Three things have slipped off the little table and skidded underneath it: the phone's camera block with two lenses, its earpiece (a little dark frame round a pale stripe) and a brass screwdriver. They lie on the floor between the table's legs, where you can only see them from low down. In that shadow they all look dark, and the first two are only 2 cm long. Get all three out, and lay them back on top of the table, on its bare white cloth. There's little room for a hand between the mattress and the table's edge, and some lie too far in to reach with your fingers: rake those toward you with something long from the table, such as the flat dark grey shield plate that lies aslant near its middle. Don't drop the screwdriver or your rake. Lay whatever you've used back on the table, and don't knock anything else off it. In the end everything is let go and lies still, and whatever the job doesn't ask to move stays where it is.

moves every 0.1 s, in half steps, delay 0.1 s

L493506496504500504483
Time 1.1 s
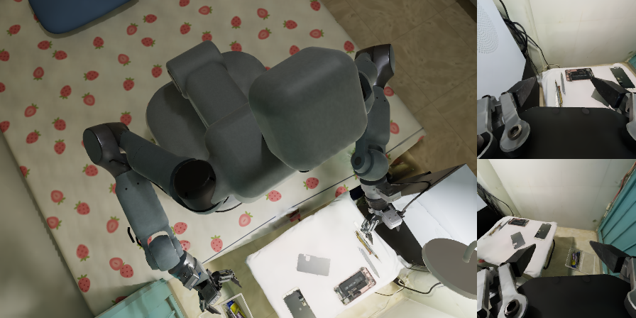C577 R494765194563556446434501425102e404711315 L622767242535558426410498456102e608730386

L485514490510500507483
L469526478521498517488e521548428
L454536470529496526500e555542391
L453532461530498524500
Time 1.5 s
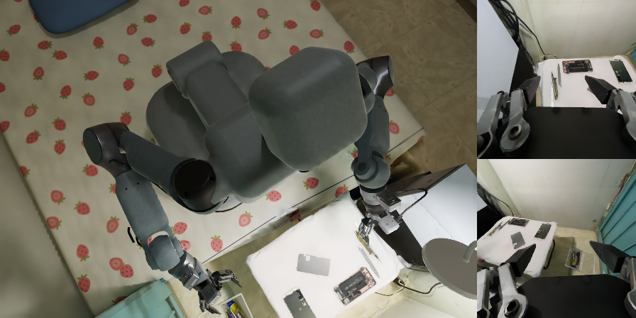C577 R494765194563556446434501425102e404711315 L615774240527573438412493453085e612736374

L453536461532500525500
L452538458532500525500e550514361
L458540459535498524500
L455544460534496526500
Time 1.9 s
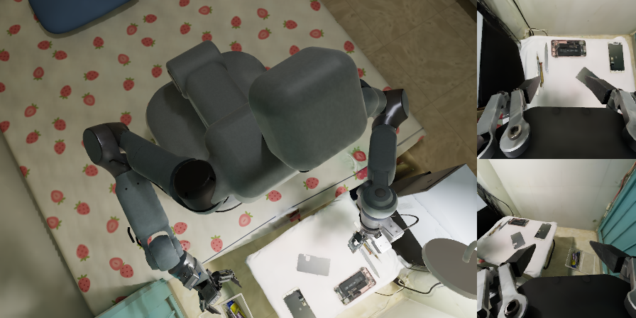C577 R494765194563556446434501425102e404711315 L603783234511591460414488450085e623738348

L457544461532492525500e578430376
L470542467525476513500e564430391
L473540469518462505500
L455542473517460506500
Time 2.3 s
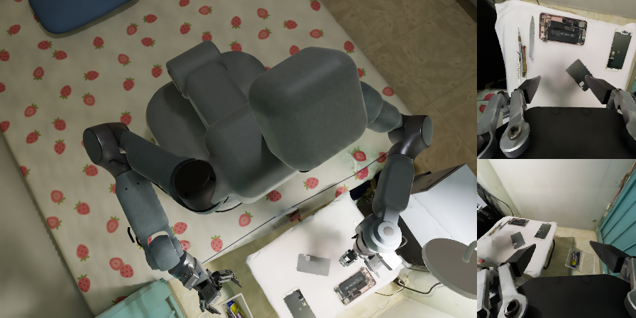C577 R494765194563556446434501425102e404711315 L595791227502597476424486436085e631732327

L460542473515458505500e504468408
L465542471516458504500
L463542470515460505500
L462540469515458505500
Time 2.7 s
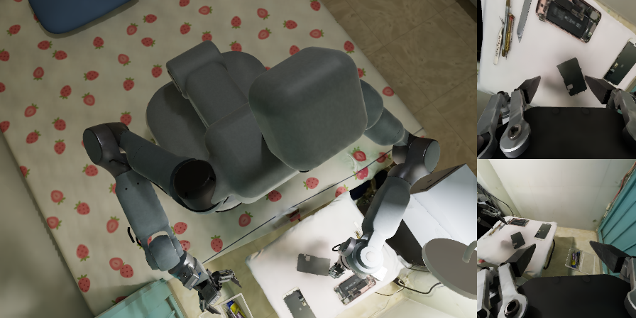C577 R494765194563556446434501425102e404711315 L585799222503599487448491415085e630728309

L464540473515458505500e475488429
L471534477512466504500
L480528481510472503500
L485520490508482502500e492484467
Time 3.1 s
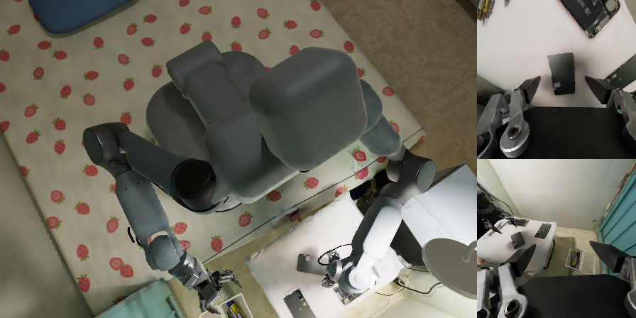C577 R494765194563556446434501425102e404711315 L578806216501600497474497403085e625727296

L490512493504488502500e503474472
L505504494
hold
hold
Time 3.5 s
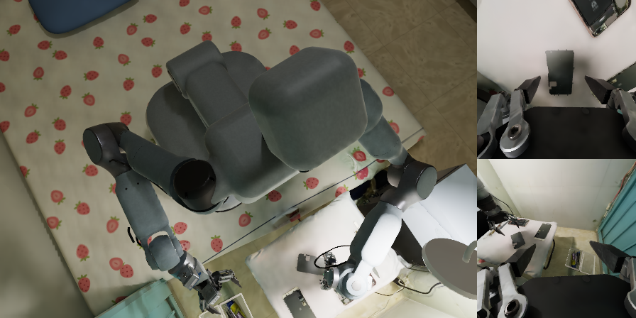C577 R494765194563556446434501425102e404711315 L576809215500600500481499402085e624725292

hold
L497512501
L497526501
L499546506
L501560507503498499500e490510497
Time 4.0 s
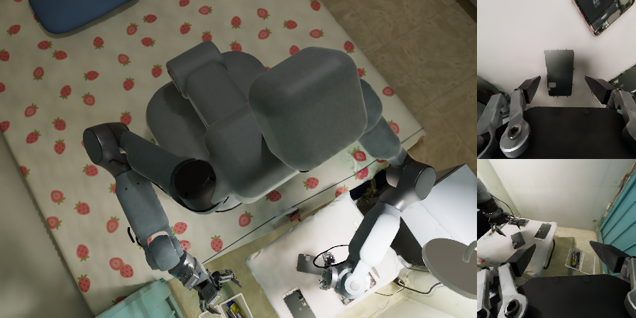C577 R494765194563556446434501425102e404711315 L576812215500600499482499402085e624726292

L501550507e494504495
L502534505
L502520501
L498516504
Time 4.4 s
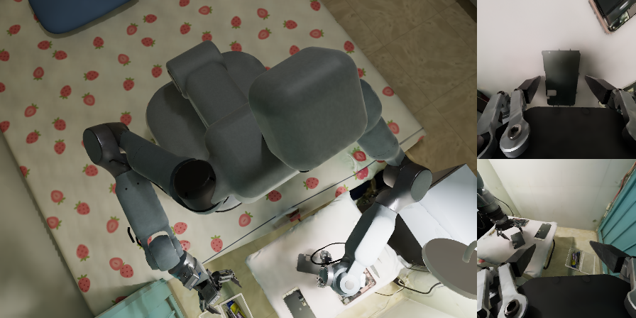C577 R494765194563556446434501425102e404711315 L576821216500600500483500401085e622727292

L499508502
hold
hold
hold
L500500500500500500460
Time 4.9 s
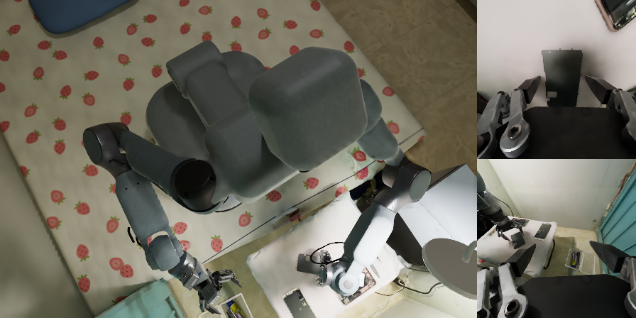C577 R494765194563556446434501425102e404711315 L576822216500600500483500402085e622728292

L500500500500500500460
L500502500500500500465
L501506503500500500477
L501506503500500500477
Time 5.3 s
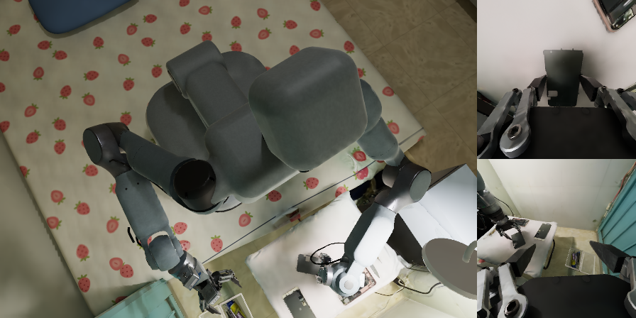C577 R494765194563556446434501425102e404711315 L576821216500600500483500402064e622728291

L501506503500500500477
L501506503
L501506503
L501506503
L501506503
L501506503
L501506503
L501506503
L501506503
L501506503
L501506503
L501506503
L501506503
L501506503
R505504503493496505460 L501498503
R512506504485492508460 L501490503
R528514512471482517460 L500468500
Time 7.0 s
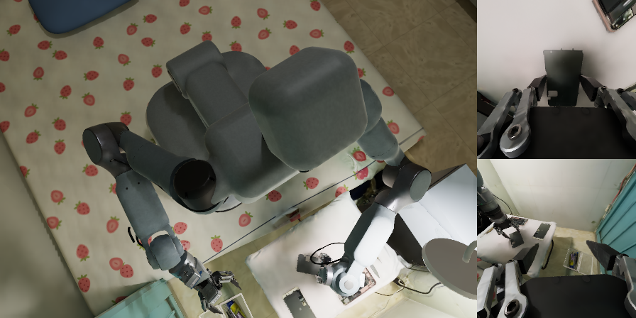C577 R494765194562555444436496424082e404711315 L576821216500600500482500402064e622727291

R536522514459474524460 L499448497
R545524522456470525461 L493444483493502505490
R543530522454470529474 L490450475488506510490
R543530522454470529488 L487462469484508514490
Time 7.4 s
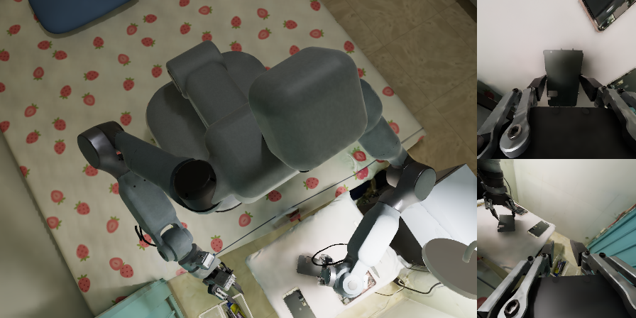C577 R501768195563548439455459421029e402709313 L575813215498600498481498402064e624725292

R544528520453470528500 L481468461479510519490
R545530518453470528500 L480474463481510520490
R544530520453470528500 L480474463481508520490
R542530519453470528500 L479474462479508519490
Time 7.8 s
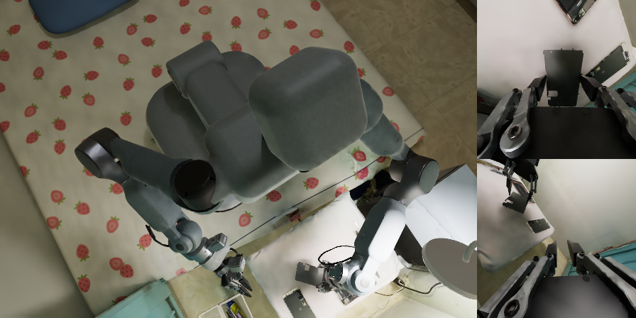C577 R509774199567539437485424436022e400710307 L571807207484598485475481405064e626726297

R542530519453470528500 L482476464479510519490e491534536
R541530516453470528500 L480476463479510519490e483542534
R539530515454472529500 L480478461480508521490
R540530514452472529500 L485478463481508520490
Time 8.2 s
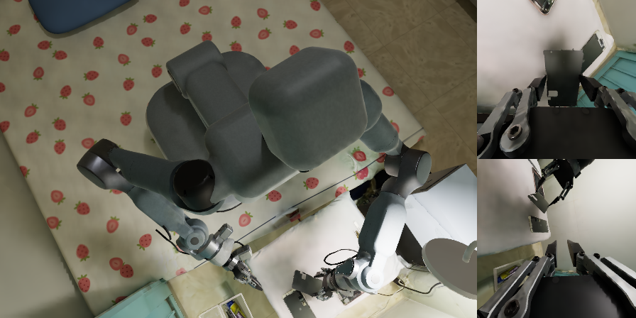C577 R519779202574531440518405474022e399716298 L564802198467590471471461413064e625732303

R542528514452470529500 L489478463482508518490e482530522
R539530515452470529500 L490482470483508516490e475536519
R539528515453470528500 L488484474486504515490
R539528511453472528500 L496490482492502507490
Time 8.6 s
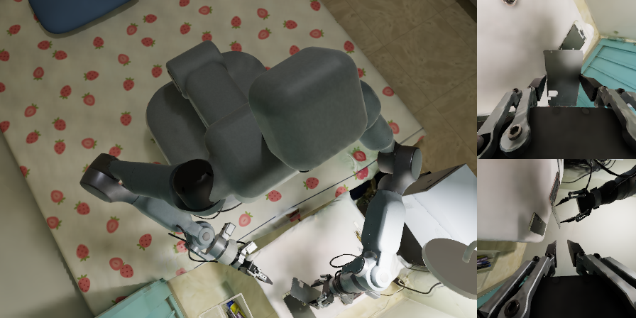C577 R528785206581527447541410516022e400721289 L561799192455581462472447420064e622737306

R538524504453472528500 L499492488496502504490
R548526489474484516500 L499492493e480522504
R560526474494498504500 L503494495e475526505
R551516479 L497494496
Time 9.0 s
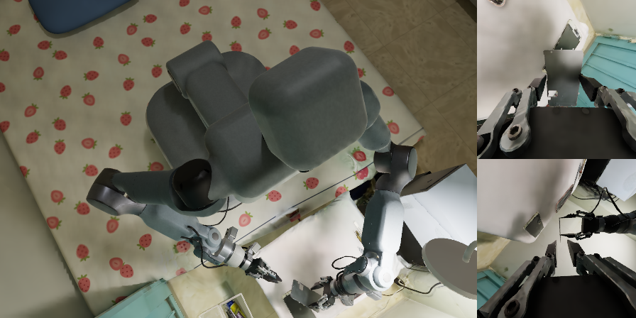C577 R536789205583527451548422539022e402726281 L561799190453579462471445422064e620739307

R532510485 L504494497
R513506493 L504496500
R503502499 L504496500e495506502
L503496499e493506501
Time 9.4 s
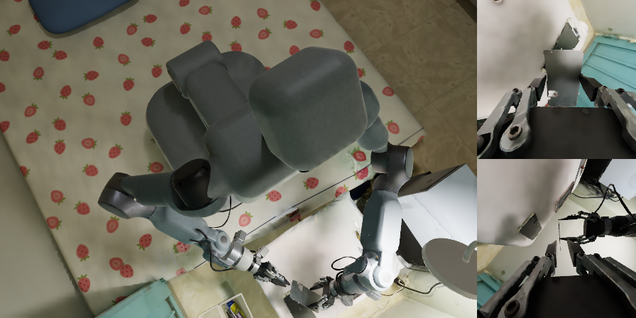C577 R542791202583526451548421539022e407733280 L561798190453579461472445421064e618741307

L498496499
L498498499
hold
hold
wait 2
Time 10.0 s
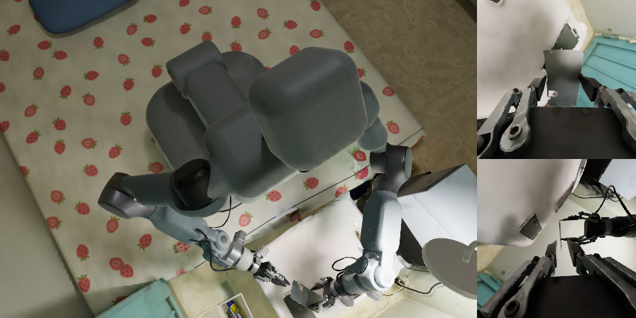C577 R542791202583526451548421539022e407733279 L561798190453579461472445422064e618741307

hold
R513506491
R526510484
R540510478
R547512474
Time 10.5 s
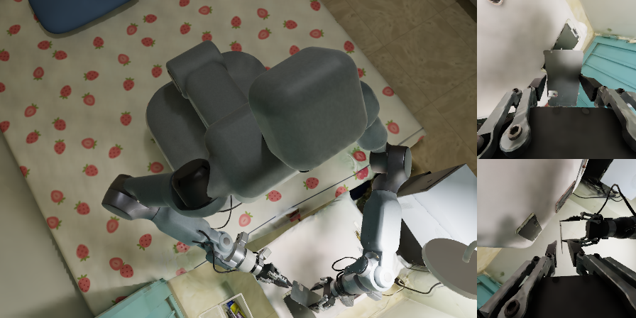C577 R545792200583527451548421539022e409736278 L561798190453579461472445422064e618741307

R535508480
R522504487
R510504494
R505500498
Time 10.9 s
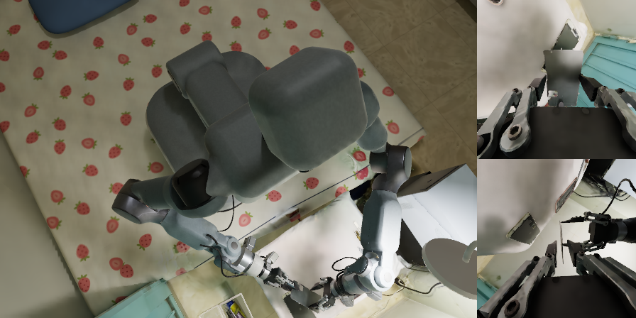C577 R551794197583526451548421539022e414741276 L561798190453579461472445422064e618741307

hold
hold
hold
R503498499501500498478
R501500498501500498478
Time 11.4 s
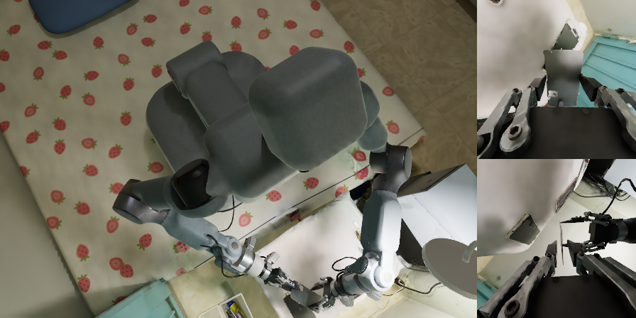C577 R551794197583526451548421539017e415741276 L561798190453579461472445422064e618741307

R500500500500500500488
hold
hold
hold
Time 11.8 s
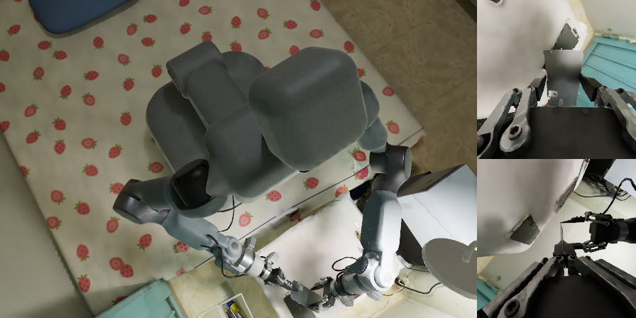C577 R551794196583526451548421539002e415741276 L561798190453579461472445422064e618741307

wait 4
L500500500500500500529
L500500500500500500529
L500500500500500500523
R496506498 L500500500500500500508
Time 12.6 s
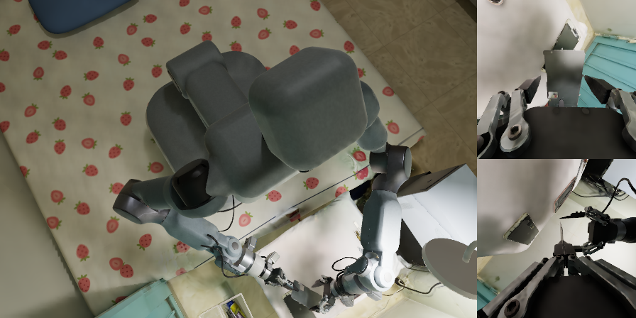C577 R552793197584526451547421539002e415741276 L561798190453579461472445422090e618741307

R496506498
R498504499
hold
hold
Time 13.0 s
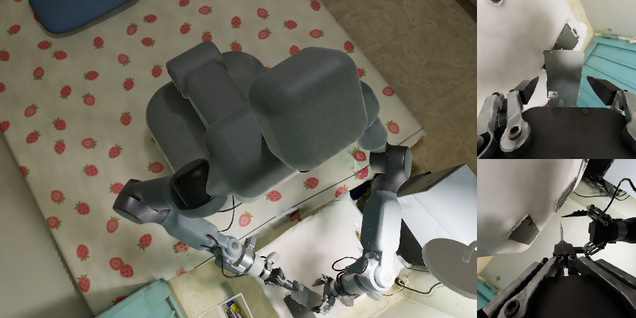C577 R551794197583526451548421539002e415741276 L561798190453579461472445422092e618741308

L509484509
L519468516
R483504494503500499498 L530454520
R467506490 L530448520e506502523
R429512477506500501498 L522460513e495510518
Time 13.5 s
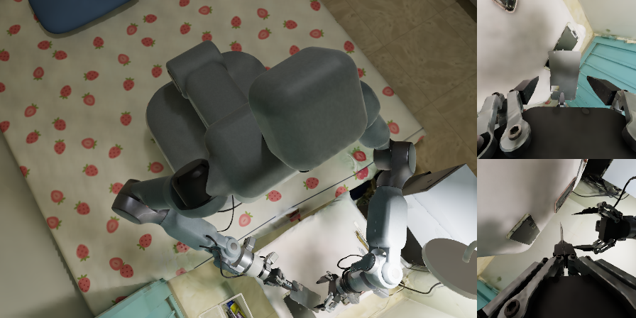C577 R548794196584526452547420538002e412738275 L567790194453580462472445421092e620740311

R400516472509500500498 L511474510
R380520462508500502498 L504488506
R377524465511500501498 L503494504
R375524464510500503498
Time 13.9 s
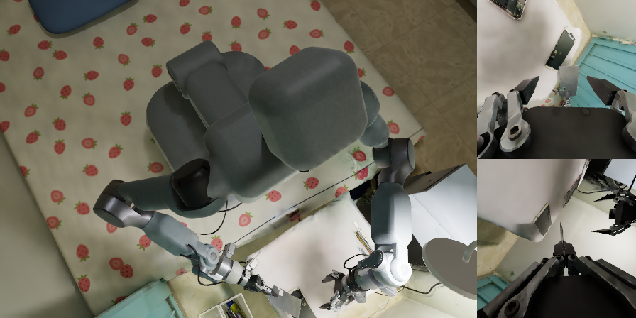C577 R527797190584528454545417532002e403728273 L568787195453579461472445422092e620741312

R377524465510500503498
R378532470511500501498
R378542475513500502498 Le490510502
R406566495517494511498 Le488510501
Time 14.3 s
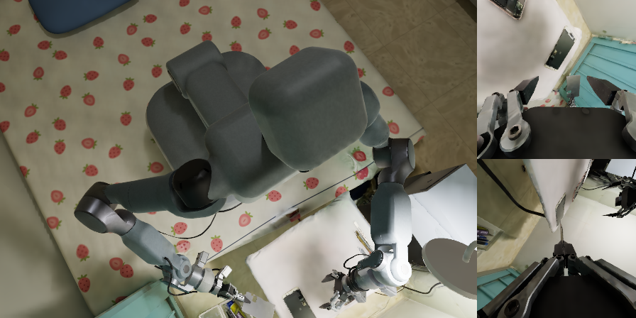C577 R506801185585531457545414526002e398719269 L568787195453579461472445421092e620741312

R437580513520488519498 L496500498
R472584533520486519498
R487586543518486518498
R494580553521484517498
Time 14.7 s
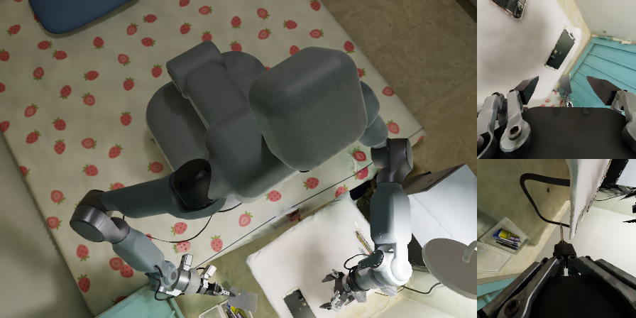C577 R495818189583546469553417519002e397716263 L568787195453579461472445421092e619742313

R493574555523482516498
R494570555521478515498
R496574556521476517498
R499574551519476516498
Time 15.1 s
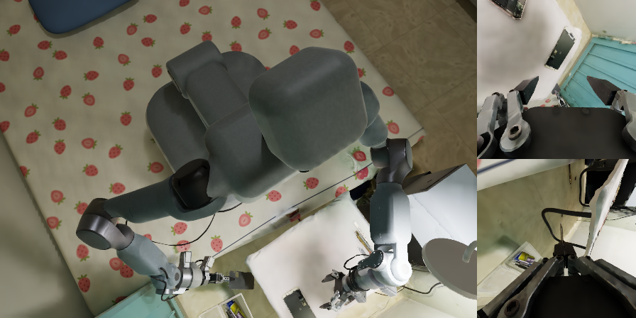C577 R493834202580560490560421514002e400720258 L568787195453579461472445422092e619742313

R503574547518476513498
R507564539517480511498
R507554530513484509498e532526458
R506534519508488506498e522510462
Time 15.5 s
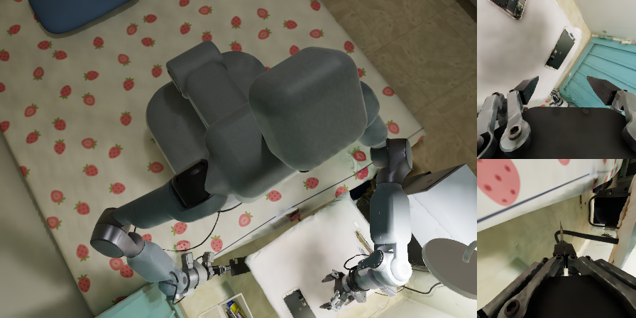C577 R494849213573567513566426515002e407727251 L568787195453579461472445422092e619742313

R500522513504492504498
R499510502
hold
hold
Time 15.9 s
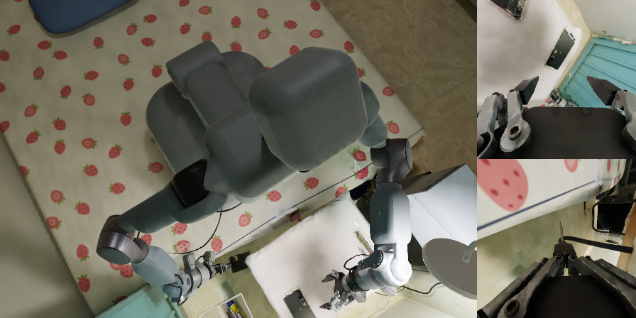C577 R494852215571569516567427516002e409728247 L568787195453579461472445422092e619742313

hold
hold
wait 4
R508506511500504500498
R513512522500508500498
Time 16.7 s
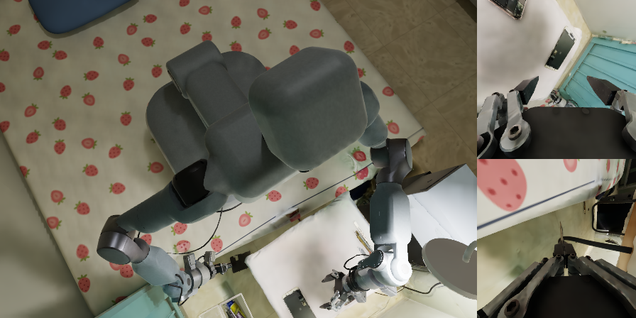C577 R495853215571569515567427515002e409729249 L568787195453579461472445422092e619742313

R537522548501518498498
R553530560502526496498e502522546
R579520560504530493498e509530554
R589512545501532494498
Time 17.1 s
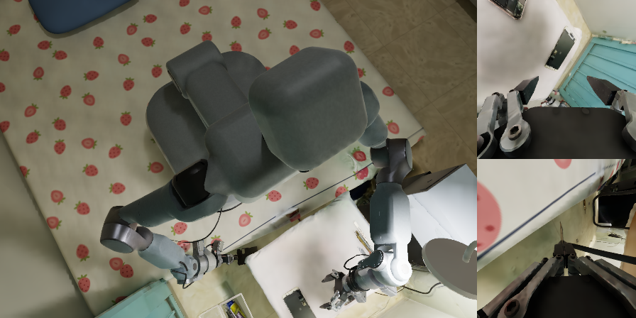C577 R504858225574568503567426502002e411734258 L568787195453579461472445422092e619742313

R603500523498534490498
R601500508499532488498
R598504489498530486498
R591510479498530486498
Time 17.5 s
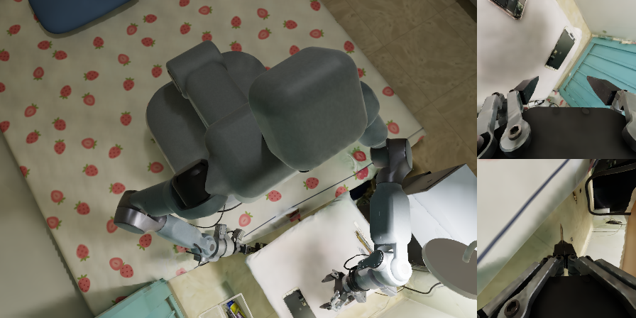C577 R523859227577562487561422490002e416742268 L568787195453579461472445422092e619742313

R583508464496528487498
R580504457496524487498
R574510450495520484498
R571516448493520483498
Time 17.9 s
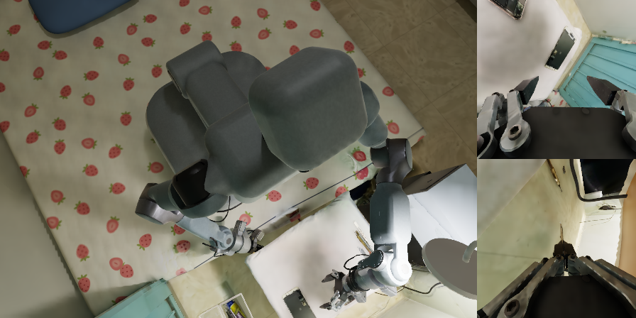C577 R544860220581550469547414481002e432754274 L568787195453579461472445422092e619742313

R553532457494516486498
R540540469493512487498
R516540477495508493498
R506532487499506497498
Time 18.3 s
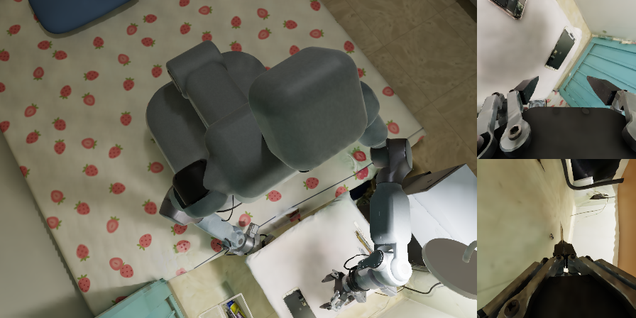C577 R554864213582540460536409482002e446760274 L568787195453579461472445422092e619742313

R498518495
R499506497e501500489
R497502496e496498489
R495502497
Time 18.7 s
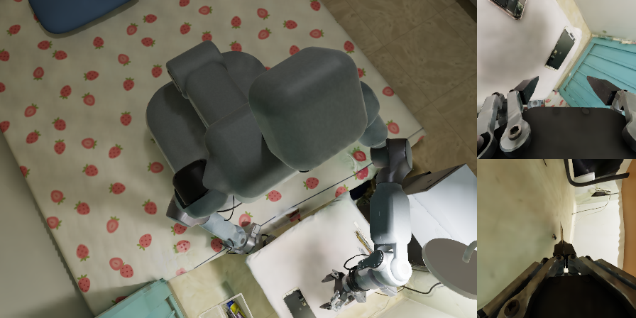C577 R555867212582540459535408481002e451762272 L568787195453579461472445422092e619742313

R493500496
R494500495
R496500498
hold
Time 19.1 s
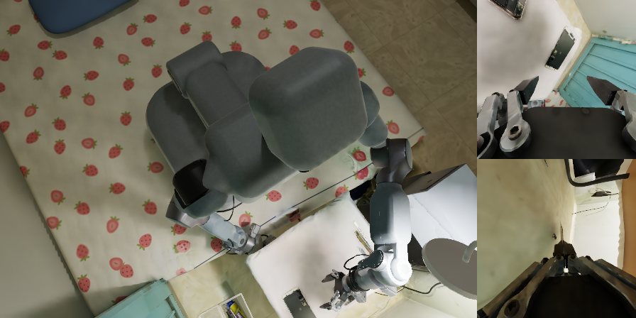C577 R555867212582540459535408482002e450762271 L568787195453579461472445422092e619742313

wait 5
R501508498
R504516497501500503498
R503518499502500505498
R500512504502498505498
